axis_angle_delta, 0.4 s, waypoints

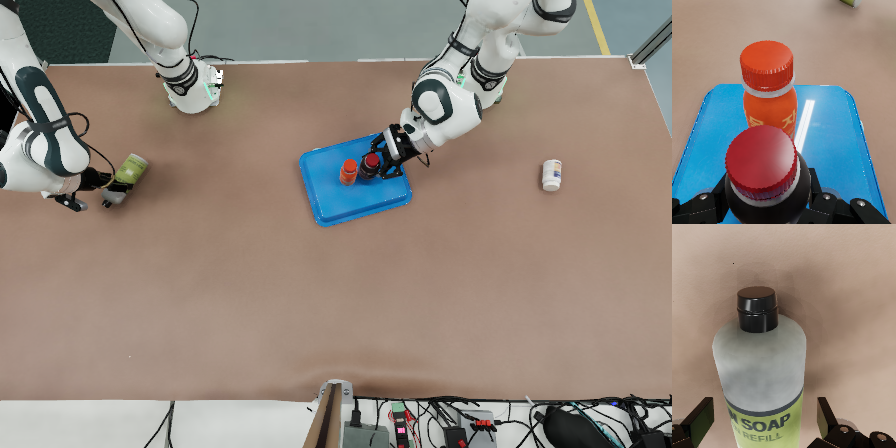R 355 -713 37, -38 18 -91, -42 -91 0, 87. L 348 113 113, 7 -72 -69, -93 -30 21, 61. Camera 864 33 1038, -33 -2 -94, 0 100 -2

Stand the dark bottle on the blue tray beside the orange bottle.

right position: -0.2 0.0 -1.1; rotation: 0.02 0.80 -0.59 0.3; gripper: 8.6
left position: 0.3 -0.3 -0.8; rotation: 0.12 -0.54 -0.83 1.0; gripper: 2.1
